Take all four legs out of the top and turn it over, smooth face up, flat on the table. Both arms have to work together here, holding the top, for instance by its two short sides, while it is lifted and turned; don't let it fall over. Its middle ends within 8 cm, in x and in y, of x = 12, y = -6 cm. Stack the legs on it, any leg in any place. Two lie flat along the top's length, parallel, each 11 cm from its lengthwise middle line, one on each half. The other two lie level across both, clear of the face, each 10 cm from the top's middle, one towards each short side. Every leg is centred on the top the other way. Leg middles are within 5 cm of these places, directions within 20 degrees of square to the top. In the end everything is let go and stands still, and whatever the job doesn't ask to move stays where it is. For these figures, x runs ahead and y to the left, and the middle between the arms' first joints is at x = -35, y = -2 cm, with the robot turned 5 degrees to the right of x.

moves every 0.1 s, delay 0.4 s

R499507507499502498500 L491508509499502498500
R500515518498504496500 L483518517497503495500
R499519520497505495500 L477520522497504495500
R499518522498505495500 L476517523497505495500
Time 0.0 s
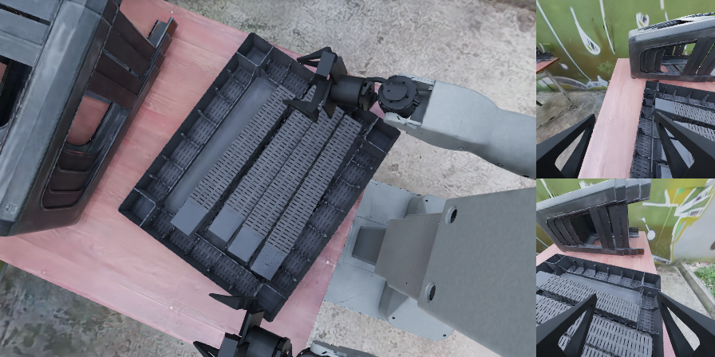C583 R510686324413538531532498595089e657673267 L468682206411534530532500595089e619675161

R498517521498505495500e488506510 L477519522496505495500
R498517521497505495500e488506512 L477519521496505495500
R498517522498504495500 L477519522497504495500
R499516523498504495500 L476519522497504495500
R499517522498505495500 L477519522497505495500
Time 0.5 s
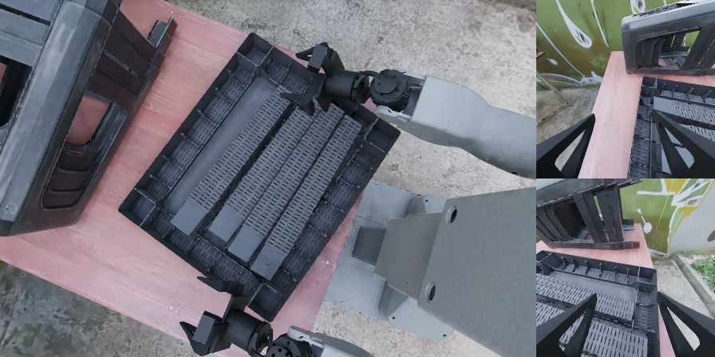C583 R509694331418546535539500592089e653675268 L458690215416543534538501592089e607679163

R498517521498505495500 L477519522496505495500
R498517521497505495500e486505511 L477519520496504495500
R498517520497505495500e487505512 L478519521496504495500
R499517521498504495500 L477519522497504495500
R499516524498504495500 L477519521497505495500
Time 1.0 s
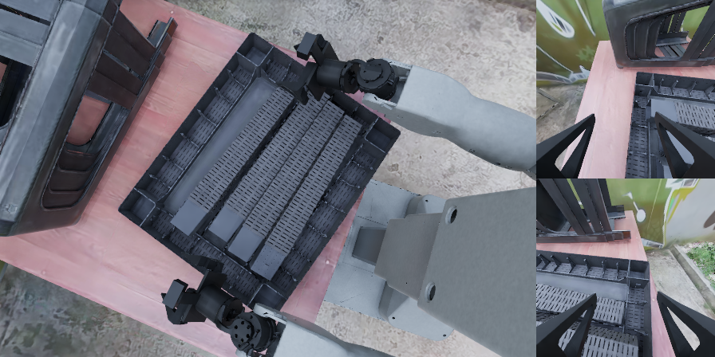C583 R508702340425554538545500589089e646678271 L447700226424552539546500589089e590682166

R499515522498504495500 L478517519496504495500
R499509515499503497500 L486511511497502497500
R500507512499503498500 L489509510498502498500
R501509512499503497500e496501510 L491510510498502498500
R501509513499502497500e496501512 L493514510497503497500
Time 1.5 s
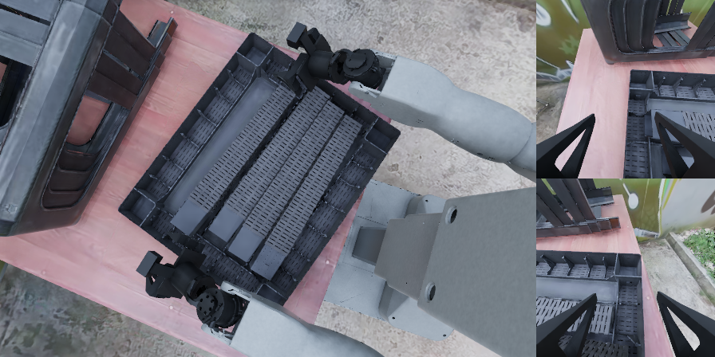C583 R507711348432562540552501586089e640680274 L436709237432561542552500585089e574683171

R501506512500501497500 L493510508498502498500
R501504510 L492506506
R501504508500502498500 L494506505498501499500
R501504507 L497507505e490498499
R501504508499501498500e499500509 L498507505499502498500
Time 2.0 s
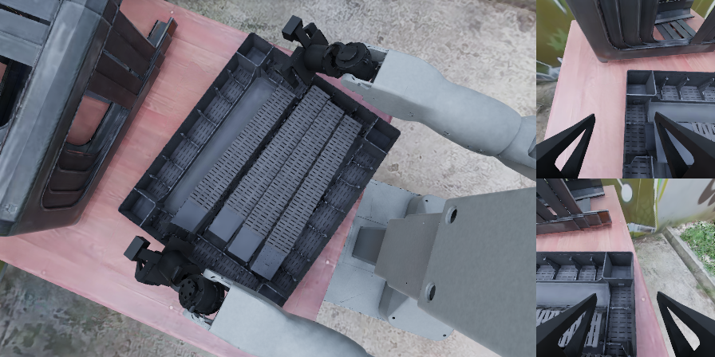C583 R506715352436564541555501584089e636681277 L431714241436564543555499583089e565682173

R501504508e500500510 L497506503
R502504509500501498500 L496506501
R502501508 L498504501
R501501504 L500503501
R502500504 L502503500
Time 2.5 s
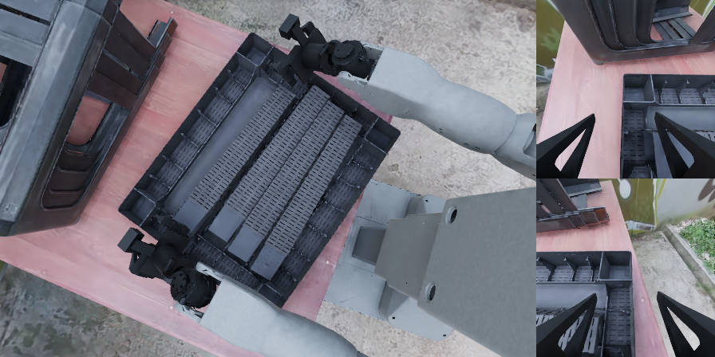C583 R506717354437566541556502583089e635681279 L429715244438565544557499582089e561682174

R502501504 L502503500
R502501504 L502504500
R502501504 L502503500
R501500502 L502503500
R501500502 L502502500
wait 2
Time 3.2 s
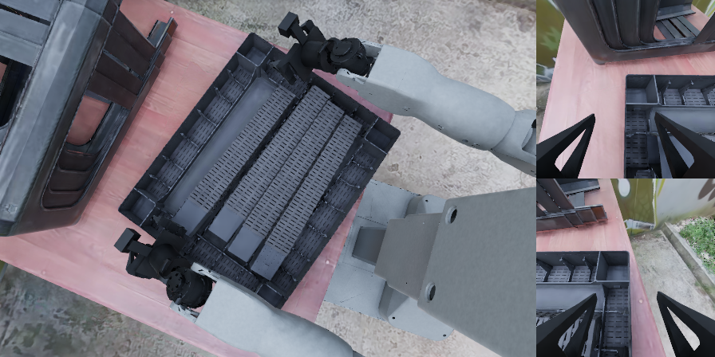C583 R506717355438567541556501583089e635681280 L428716244438566543557499582089e560682174

hold
hold
R501510502500500500460 L501513499499500500460
R502521503500500500460 L501526498499500500460
R502522502500500500460 L501525498499500499460
R502515501500500500460 L500516499500500499460
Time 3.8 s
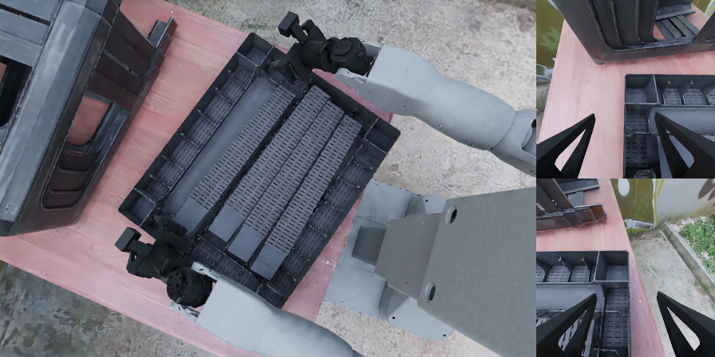C583 R506717355438567541556501583089e635682280 L428716244438566543557499582089e560682174

R501506500500500500462 L499505500500500500462
R499500500501500500479 L500501500500500500478
hold
hold
hold
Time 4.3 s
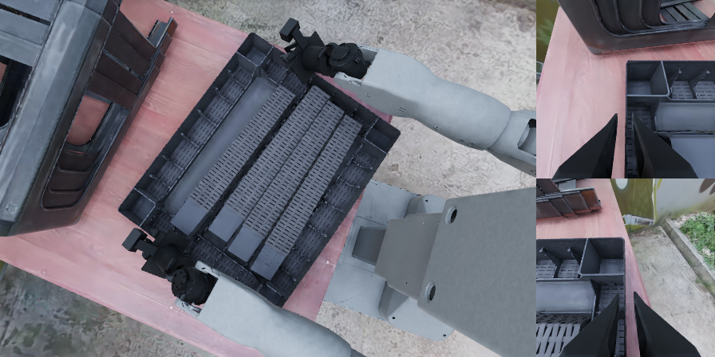C583 R507726356439568541557501582003e634682280 L429725244439567543557499582003e560682174

hold
R498496499500499501498 L499497496
R496493498 L500494493500498500498
R490493495500497500498 L501494488500497500498
R485493493500495500498e498500515 L500493483501496501498
R479493494501495501498e495500519 L500494475501494501498
R475493492501493502498 L501496472501493501498
R473493490501493502498 L502496470501493501498
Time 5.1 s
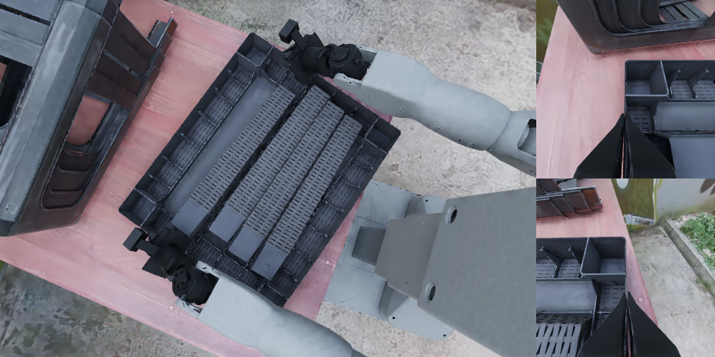C583 R507726356440568541556500583003e634682281 L430725242439568542557500583003e561682173

R473493490501493502498 L502497470500493501498
R481493495500496501498 L500497480500495501498
R483493496500496501498 L500496483501496501498
R482493492500495502498 L500496482500496501498
R482493493501496502498 L500495481500495501498
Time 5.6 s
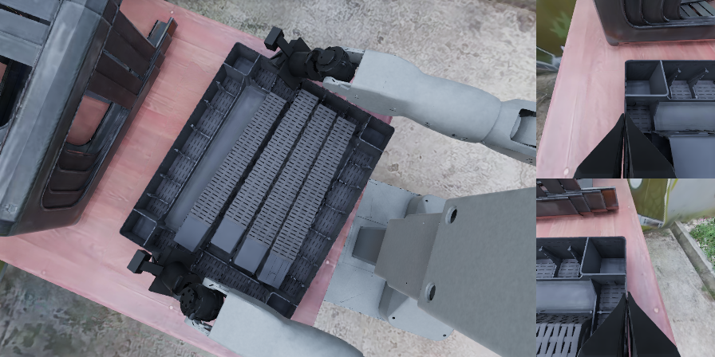C583 R498726351436569535549500587003e632682287 L432725231436568536549499587003e567683171

R484493495501497502498 L499495485501496501498
R486493496500497502498e495499513 L499496487501497501498
R488493497500497502498e497499514 L499496489500497501498
R489492499501497502498 L500496490
R491493499 L499496493e501500494
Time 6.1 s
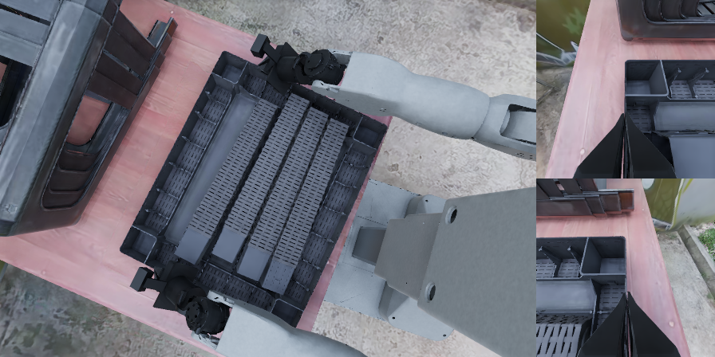C583 R491726346434569531542500591003e628682290 L433725222433568531542500591003e572683170

R492495499 L498498493501498501498
R492497499 L498500494
R492498499500499502498 L498501494
R493498499e499499507 L497499495
R495497500e500499507 L497498496
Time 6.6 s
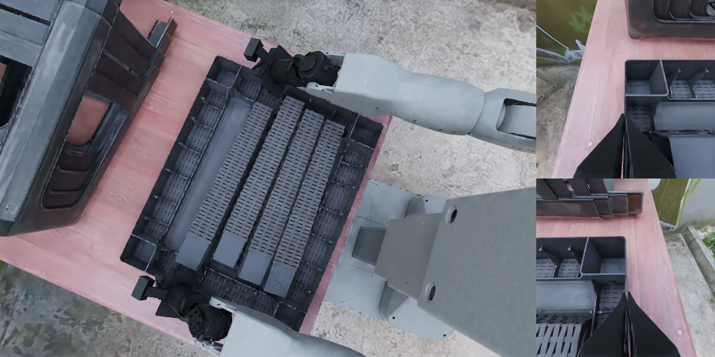C583 R488726345433569529540500592003e626682293 L434725219433568529540500592003e573683169

R497497500 L497498497
R498498500 L498498497
R498498500 L498498498
R498498500 L498499498
R498498500 L498499498
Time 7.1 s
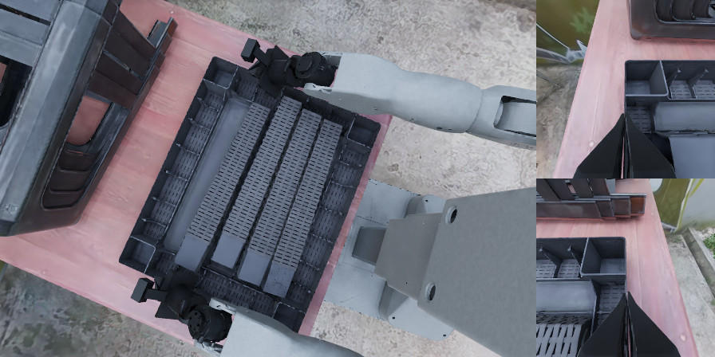C583 R486726344433568528539500592003e626682295 L433725218432567529539499592003e573683168

R499498501 L499500498
R499498501
hold
R499495500500500500540 L500496499499499500540
R499491500500500500540 L500492499499499500540
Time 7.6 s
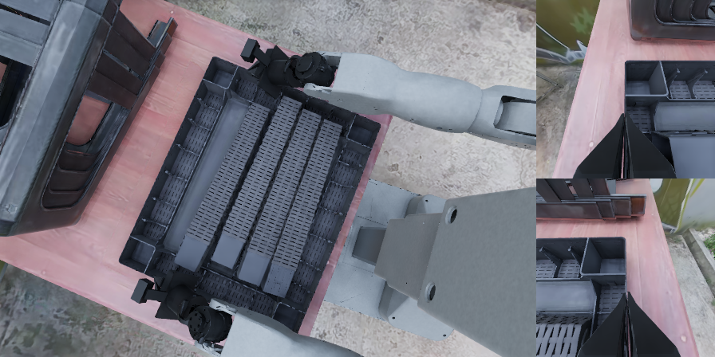C583 R486726344432568528539500592003e626682295 L433725218432567530539499592003e574683168

R500475499502500503540 L501478502501500503540
R503464499503500506540 L504468507503502505540
R510477484502492503532 L511476515501508503533
R518499471502485498517 L517492522499513500518
R520513481502489495500 L514501517498510499505
R520514478502489495500e525490523 L516503518497512498500
R518508470502486496500e525488527 L519504524497516498500
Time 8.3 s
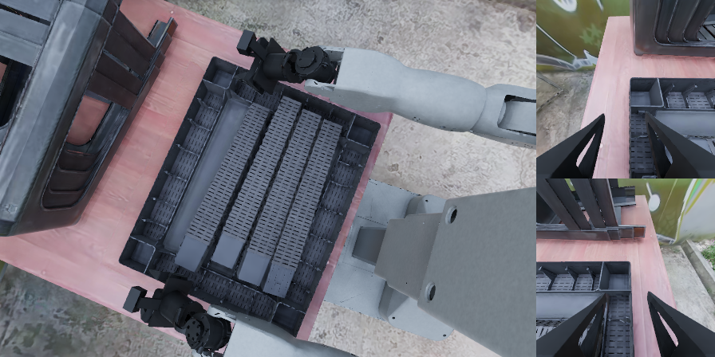C583 R482710343425559528536501593067e627681296 L431713217427561530538500592066e574683167

R515507479501489496500 L516503521498513498500
R516506482502489496500 L512502516497511499500
R517506472502486496500 L516501523496515499500
R515507480502489496500 L514500522498513498500e485494482
R516507479502489497500 L511498518498512499500e482493482
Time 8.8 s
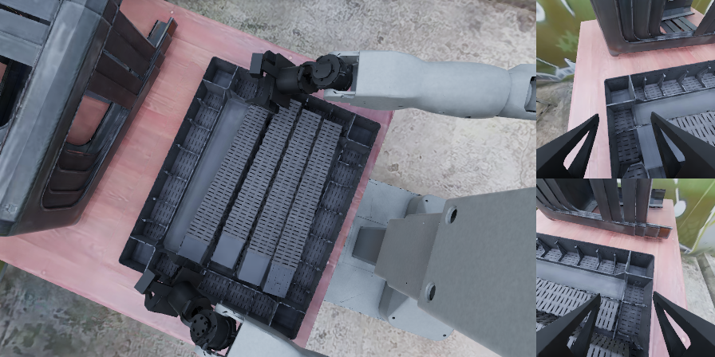C583 R488710328421560510511497599077e638677308 L439713226437563545559502581077e571681156

R517506472502485497500 L513499522497515499500
R515507480502489497500 L512501519497512499500
R516507482503490496500 L511499518497512500500
R516506472503486496500 L516500524497516499500
R514507480502489497500 L514501520497513498500
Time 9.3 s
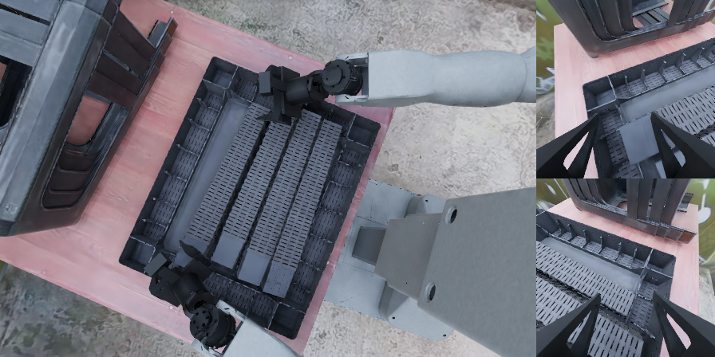C583 R493711316421561494488495599077e644672317 L445713235449565556576504565077e565678148

R513505482502489498500 L509500515497511500500
R515505475503486497500 L514500521497515499500
R514505482503490496500 L515502519497512498500
R512503481503489497500 L510500517497511500500
R513503474503486498500 L514500522497515500500
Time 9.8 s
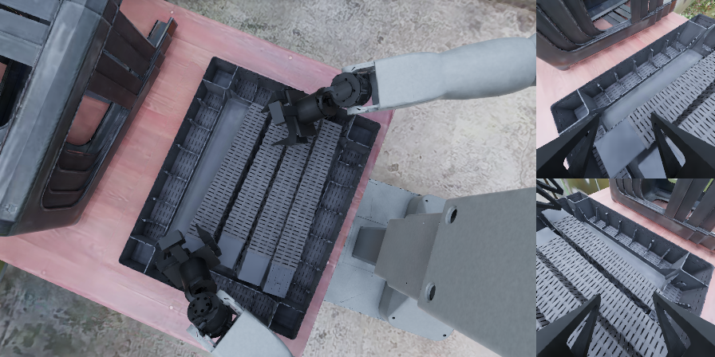C583 R498711305425563481470493595077e647667326 L450712243460567562587506549077e557675143

R510502483502489498500 L513501519497512499500
R511503482502490498500 L509499517497511499500
R514504473503486498500 L514500521497515499500
R510503483503490498500 L513500518497512499500
R509502482502490498500 L510498518497511500500
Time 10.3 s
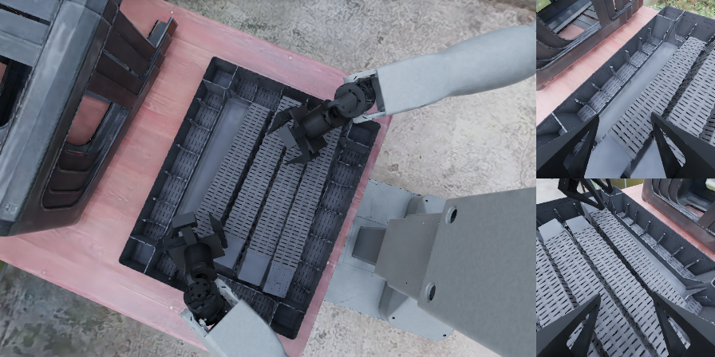C583 R505712290434566464446492584077e646663334 L457712254478570568596506526077e547672141

R512503475503486497500 L515500522497515499500
R508502484503489498500 L514501519498512498500
R508501483503490499500 L509499518497511500500
R511502476503487499500 L514501522496515499500
R509503482503490498500 L513501519498512499500
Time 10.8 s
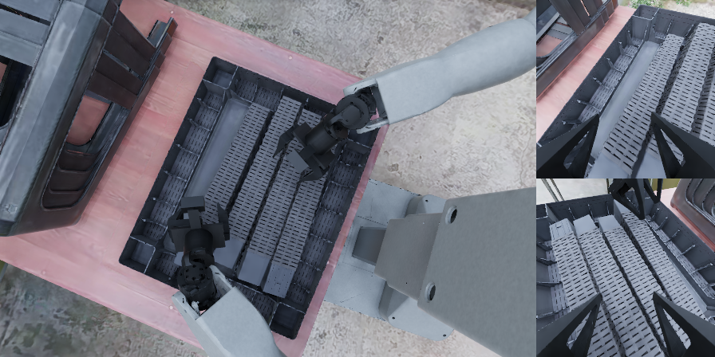C583 R509712279443568454431491572077e643661338 L462711261491573568600507506077e539669142

R507503483502491498500 L508501518499510500500
R509507482503489498500 L511506517497511499500
R505505484503490499500 L514509516496512499500
R503504492502495499500 L507502513499507500500
R502506495501497499500 L506503511499505499500
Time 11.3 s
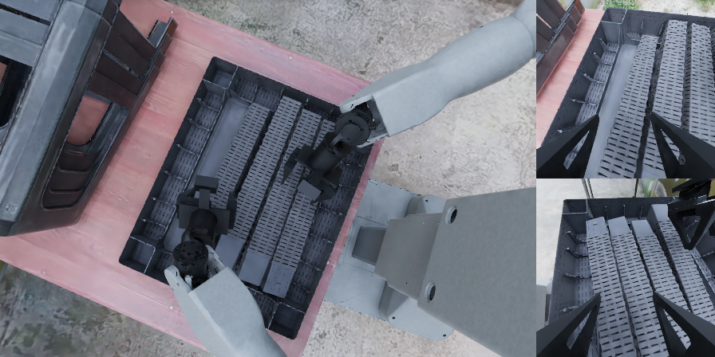C583 R515712266456570444416490553077e636660343 L467711270507575566598506483077e529666147

R505510493501496499500 L509508509498506499500
R505511492502495498500 L509509509498506499500
R504509492502496498500 L509506509498506499500
R501506494501497499500 L508505508498505499500
R501506495501498499500 L507505507499504499500
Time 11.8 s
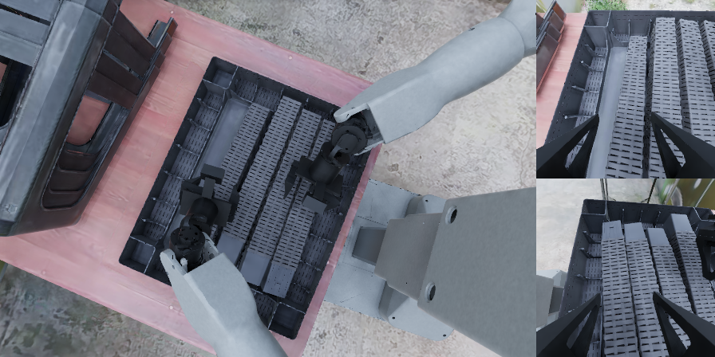C583 R517713260464571440410489541077e632660344 L470714273516577562595505470077e525665152

R503508495501498499500 L507505507499504499500
R503508494501497499500 L509507507498505499500
R503506495 L508505506498504499500
R500504498 L505502505
R500503500 L504501503
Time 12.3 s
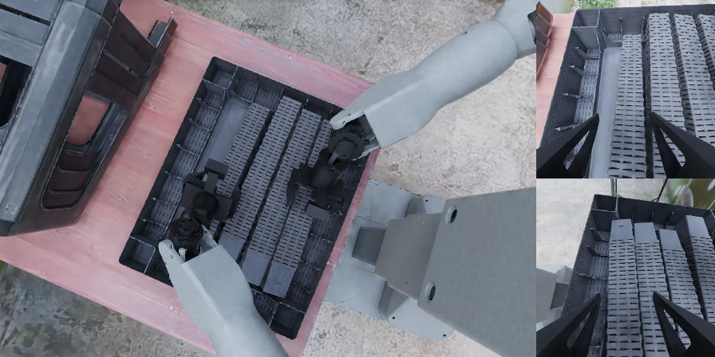C583 R518715257468572438407489534077e629661344 L471716276520577560593504464077e523664155

R500503500 L505502502
R500503500 L506503502
R500503500 L506503502
R501503500 L504502502
R501502500 L503501502
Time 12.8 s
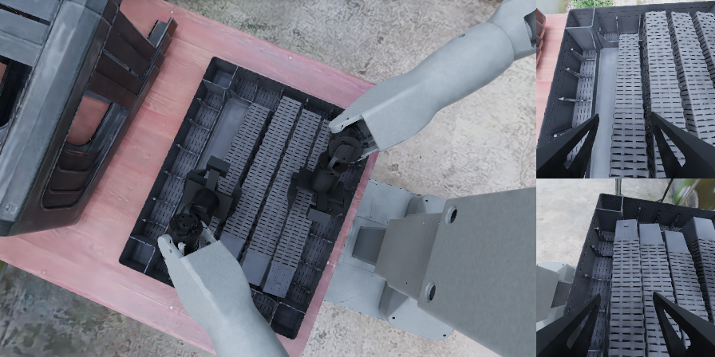C583 R519716255471572437406489531077e628661344 L472717277522578559592504460077e522664156

R501502501
hold
hold
hold
hold
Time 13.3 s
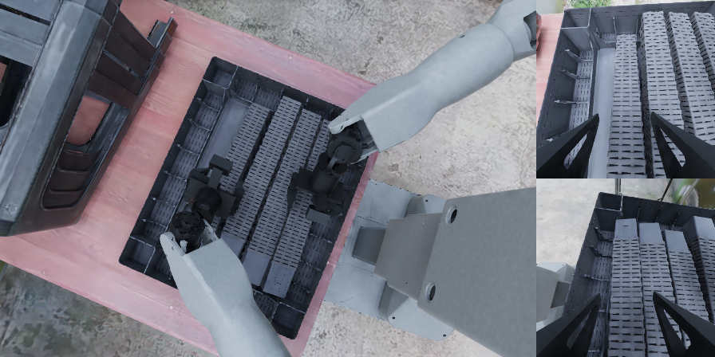C583 R519716255471572438406489532077e628661343 L473717277523578558591503459077e522664157

R501506499502500502496 L499507500499500498496
R502512498503500505500 L499513499499500496500
R503509498501500503500 L499510500
R503509498 L501508501
R501509499 L501509500
R500509499 L501509501
R501507498 L502510500
R500506499 L501509500
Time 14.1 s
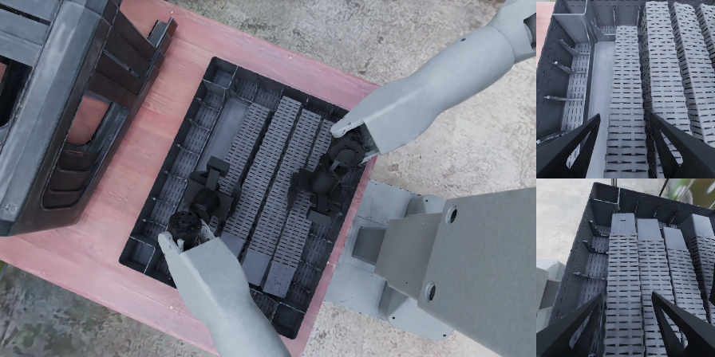C583 R518720256466573440407484532074e629662343 L472722277526578557592499460074e522664159

R500506500 L501508500
R500507500 L501508500
R500505499 L501507500
R500502498 L502504500
L502502500
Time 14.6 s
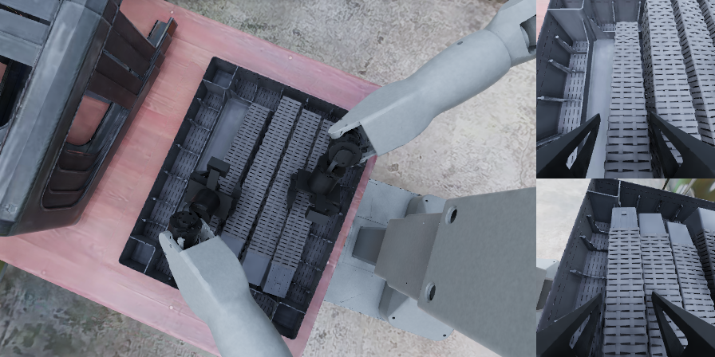C583 R518723256467573440407484532074e629663342 L472725277526578557591499460074e522665160

L502501500
L501502500
L501502499
hold
hold
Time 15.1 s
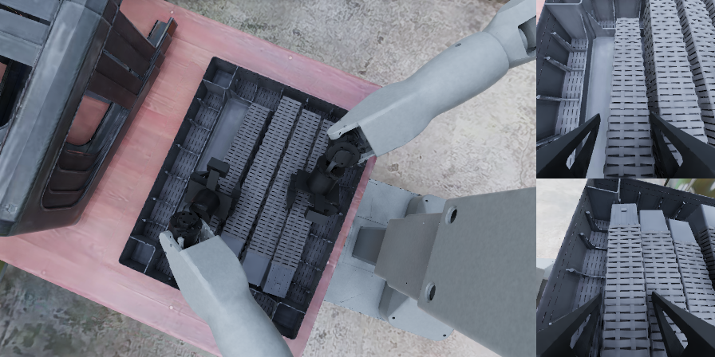C583 R518725256467573440407484532074e629663341 L472726277526578557591499459074e522665160

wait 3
R502500500500500500466 L502500499500500500466
R503500500500500500466 L504500499500500500466
R502500500500500500481 L502501499500500500480
R501501500500500500484 L500500499500500500485
R503491500500500499484 L501489500500500500485
R504481499500500499484 L501478501500500500485
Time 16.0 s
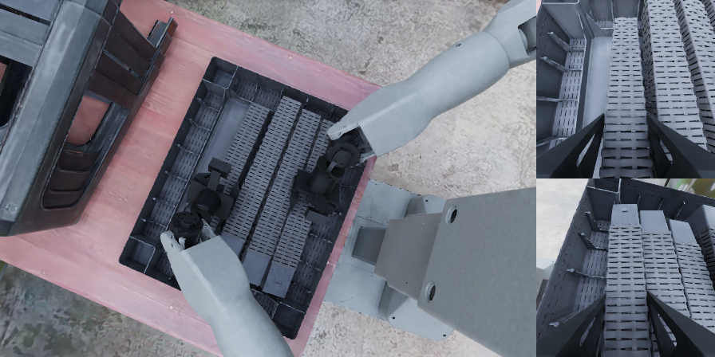C583 R518725256467573440407484532058e629663341 L473727277527578557591499459058e522665160

R504468499498500496490 L500463502502500500490
R505457497495499494490 L498454502503500499490
R506448495492499491490 L496444502505500499490
R506445495492499491490 L495442502505499500490
R499465499496500496490 L496462502503500501490
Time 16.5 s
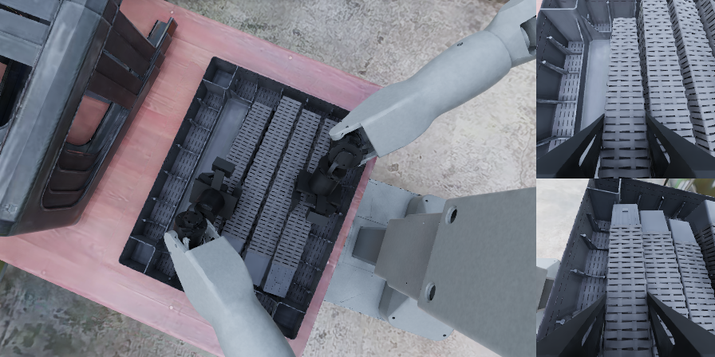C583 R519721256468574441407486533057e629662342 L476722277527578557591498459056e522665158

R496485503 L497484501
R499497502 L497496500
L499498500
L499497501
R501497499 L500497501
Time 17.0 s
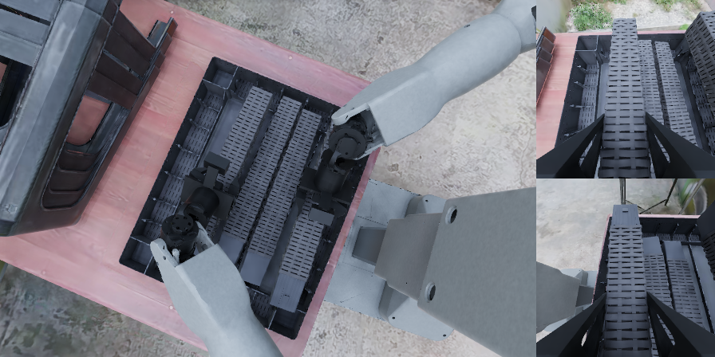C583 R521701254477571434405500533057e627660345 L474702277527574561591501459056e520662154

R501498499 L499497501
L499497501
L499498501
hold
hold
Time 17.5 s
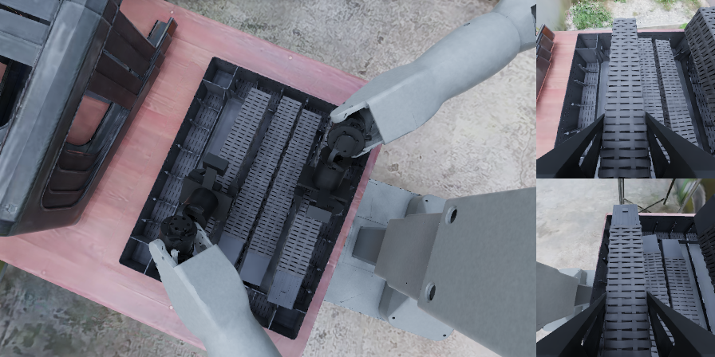C583 R521703255477572434406500533057e627660346 L474703277527575561591500459056e520662154

hold
R505500514499505501490 L494500487501495500490
R509500529499510501490 L487500473501490500490
R516503538500512501490 L484502463501488500490
R516508525501507499490 L490509468499492500490
R515505521500506499490 L494510471499492500490
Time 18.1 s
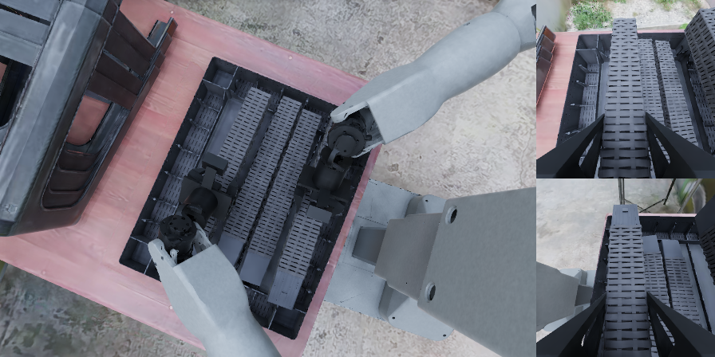C583 R521701255475571434406500535057e630658346 L474701277526574562592501460056e521662152

R510500527499510501490 L491504471500490500490
R509498535499512503490 L488502467501488500490
R513506525501507500490 L491506473500492500490
R515507522500507499490 L491507471500492500490
R510501527498510501490 L490505468500489500490
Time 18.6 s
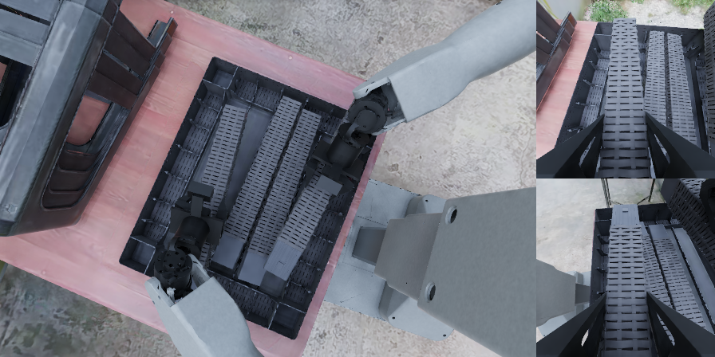C583 R525702269464570438413499549057e641652350 L467701264515573566597502476056e526662142

R507499535499513502490 L488503466501487500490
R512506539501513500490 L489507462500487500490
R512506534499513500490 L488508461500487500490
R510504531498512500490e525489492 L490507465500488500490
R507504532499512500490e523493489 L491506467501487500490
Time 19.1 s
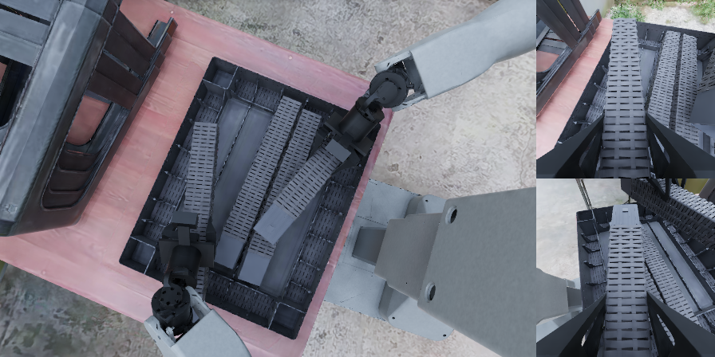C583 R527701285450567446424497565057e654643353 L460699251502571570600504494056e533662133

R504504534499514501490 L490506466501486500490
R503504529499513501490 L492506470501488499490
R502504530499513501490 L493508470500488499490
R499503533499514502490 L491506469501486500490
R497502531499513502490 L492504473501488500490
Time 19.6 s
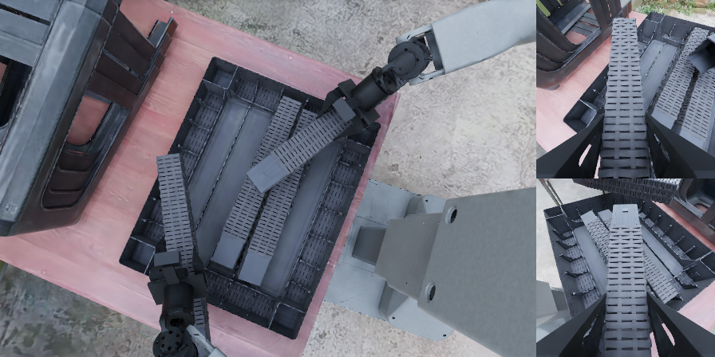C583 R530701305437566460443496582057e666636351 L451700233482569570598505520056e543662124

R496503529499513502490 L494506474501488500490
R494502532499515502490 L494506475501486500490
R494502529499513502490 L493503479501488500490
R491502529499513502490 L495506479501488499490
R488501531499515502490 L493505477502486500490
